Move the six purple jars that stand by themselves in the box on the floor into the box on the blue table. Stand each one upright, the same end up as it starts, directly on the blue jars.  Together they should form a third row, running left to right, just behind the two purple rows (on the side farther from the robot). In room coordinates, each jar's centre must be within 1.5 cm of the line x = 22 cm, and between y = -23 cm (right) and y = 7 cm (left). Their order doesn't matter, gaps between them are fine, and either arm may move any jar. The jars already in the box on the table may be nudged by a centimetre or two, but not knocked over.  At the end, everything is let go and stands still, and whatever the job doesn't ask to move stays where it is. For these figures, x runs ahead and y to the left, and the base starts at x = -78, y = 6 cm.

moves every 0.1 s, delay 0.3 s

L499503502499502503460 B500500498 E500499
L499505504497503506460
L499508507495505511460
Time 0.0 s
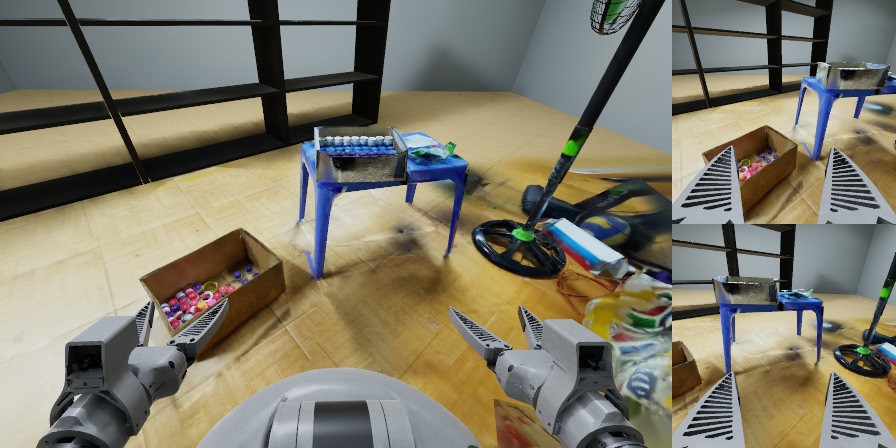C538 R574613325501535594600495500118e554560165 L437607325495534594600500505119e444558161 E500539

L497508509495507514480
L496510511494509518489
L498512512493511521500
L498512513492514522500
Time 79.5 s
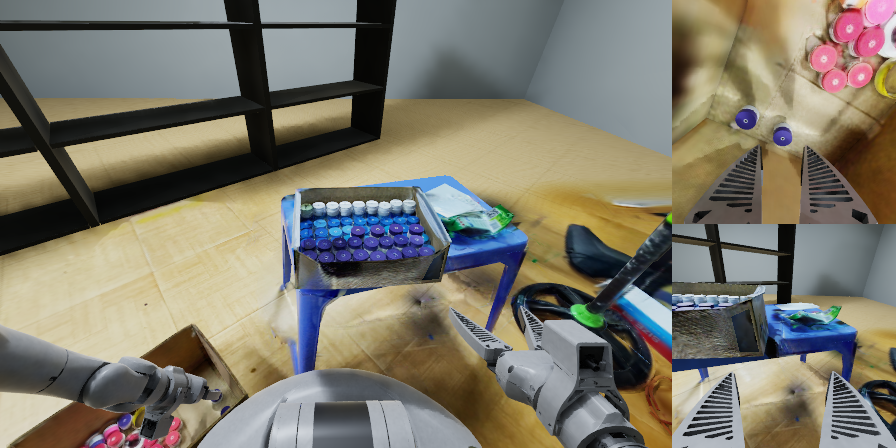C538 R572612323501535594600495501118e553559163 L411724330508594532403500523053e400558288 E500539

hold
L500503502
L500507503
L502513501
L502516500
L502519499
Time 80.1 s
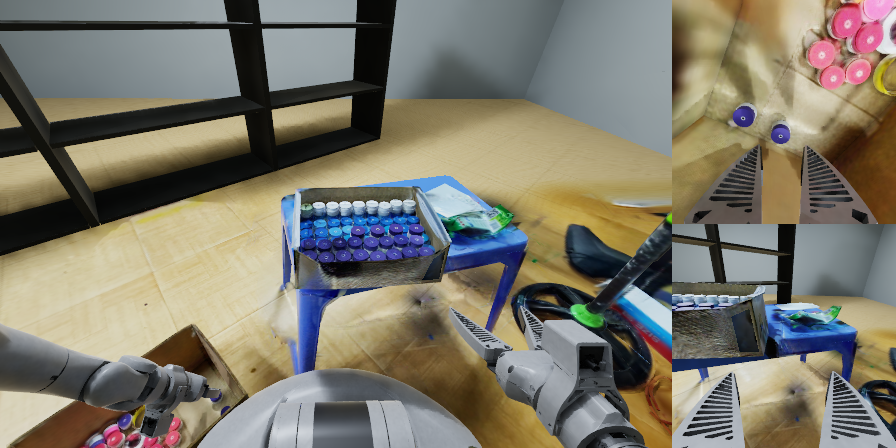C538 R572612323501535594600495501118e553559163 L411724331507594533403500523053e401559288 E500539

L502520498
L502518497
L502515497
L502511497
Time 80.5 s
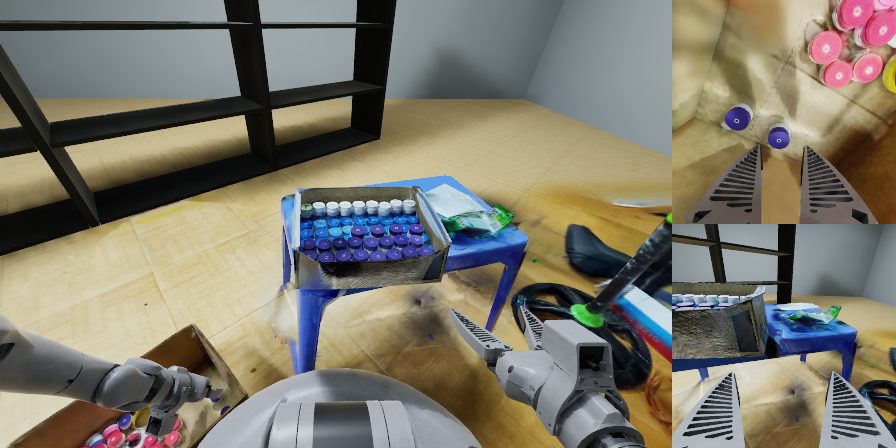C538 R572612323501535594600495501118e553559163 L411730333507594533403500523053e405565288 E500539

L502509497
L502505498
L502503498
L502501498
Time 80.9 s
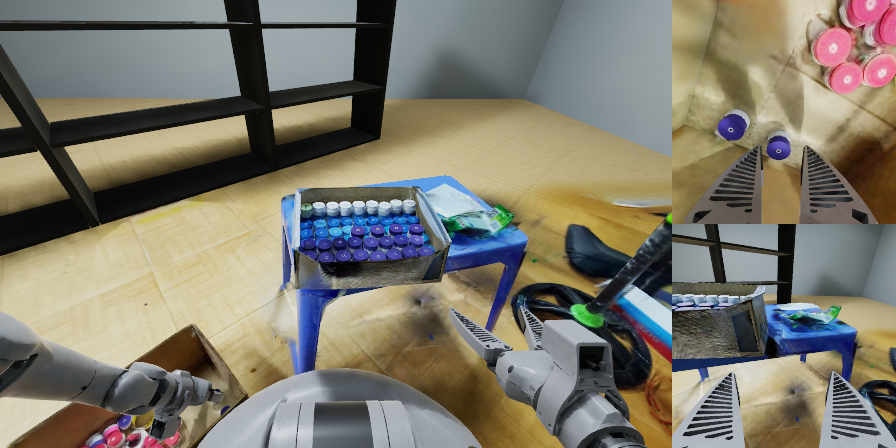C538 R572612323501535594600495501118e553559163 L411735333507594533403499523053e409570288 E500539

L502501498
L502501499
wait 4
L500500499500499500460
L500500500501499500460
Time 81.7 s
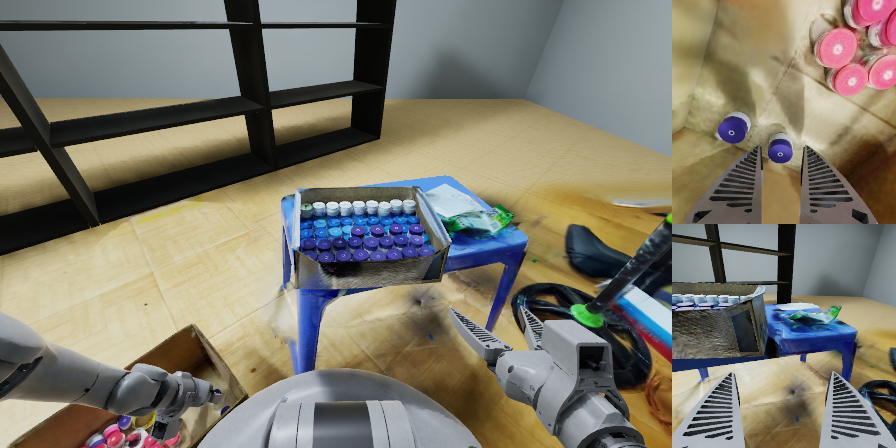C538 R572612323501535594600495501118e553559163 L411736332507594533403500523053e410571288 E500539

L499500500501500500466
L498500499500500501473
L498496499500500501473
L498492499500500500473
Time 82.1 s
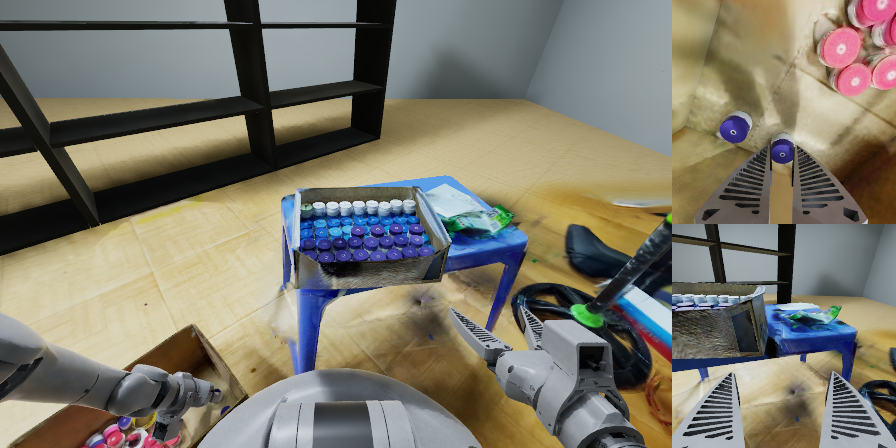C538 R572612323501535594600495501118e553559163 L412736332508594533403500522028e410571288 E500539

L498486499
L497483500
L497477501499500501490
L496471501
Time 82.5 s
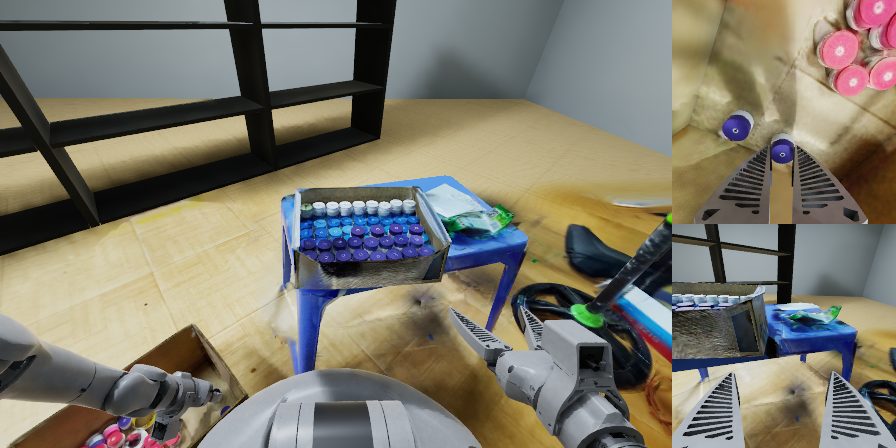C538 R572612323501535594600495501118e553559163 L412734332508594533402500522028e408569288 E500539

L497462503500499500490
L497457503500498500490
L498451505500498501490
L499446507499498501490
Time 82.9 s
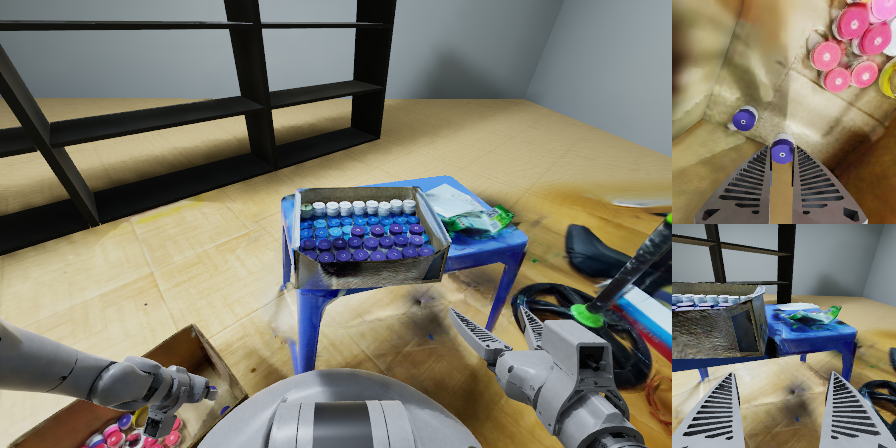C538 R572612323501535594600495501118e553559163 L411725331507595532402500522028e401559288 E500539

L502442510499498500490
L503440512499497500490e475459474
L507436515499496501490e479461472
L510433515498495501490
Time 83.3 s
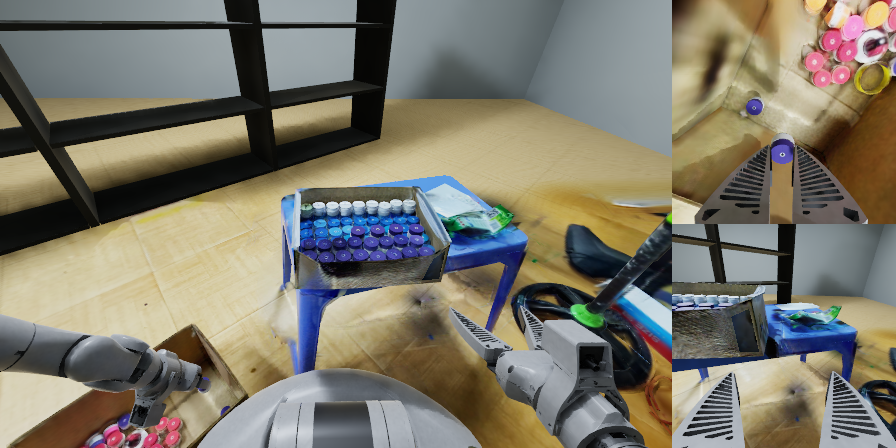C538 R572612323501535594600495501118e553559163 L411706330506596529402500520028e391542284 E500539

L519431522497494500490
L523431528496494500490
L527435529496494501490
L529437530497495501490
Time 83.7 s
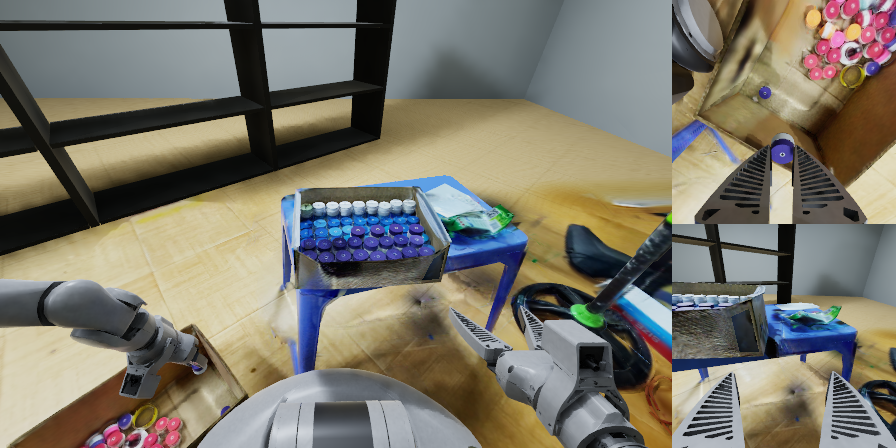C538 R572612323501535594600495501118e553559163 L414682334503597524401500513028e385527276 E500539

L528436528498496501490
L524435526499496501490
L521434524500497501490
L519432522501497501490
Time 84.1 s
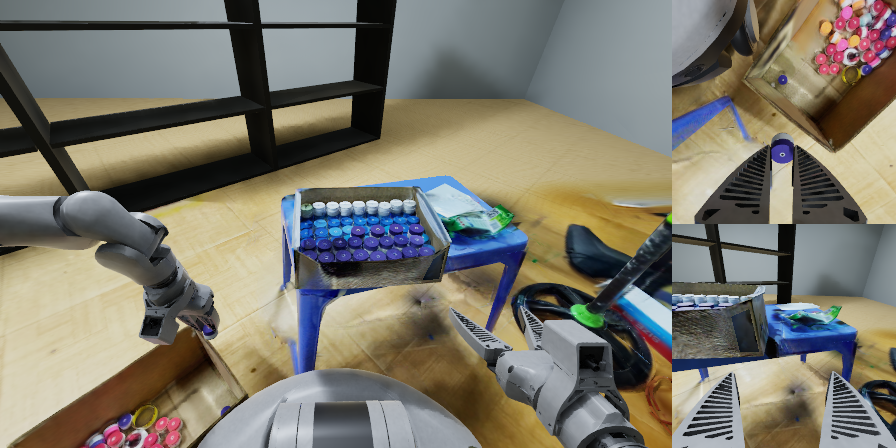C538 R572612323501535594600495501118e553559163 L425656343501598518400500503028e387514279 E500539

L518431520e505478498
L517430519502499501490e505479497
L514435511502498501490
L514432513504498501490
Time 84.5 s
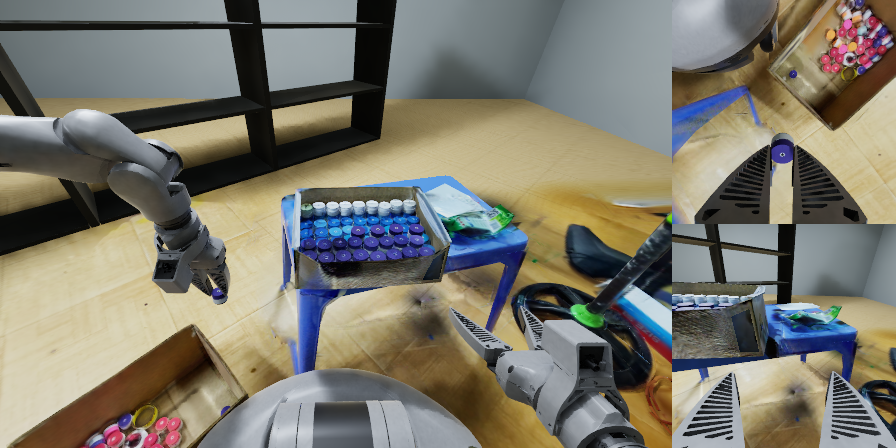C538 R572612323501535594600495501118e553559163 L434629352500599517400500498028e391503281 E500539

L520431515505499500490
L525432515504499500490
L533438515505499501490e528460502
L541443516506499501490e534459503
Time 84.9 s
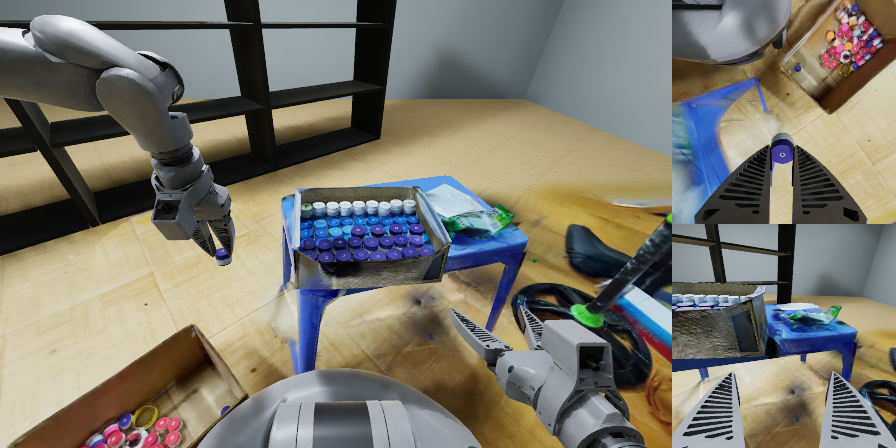C538 R572612323501535594600495501118e553559163 L441602356499598519400500496028e394493280 E500539

L554455514506499501490
L561468512505498501490
L565488508504498502490
L566501507504499502490
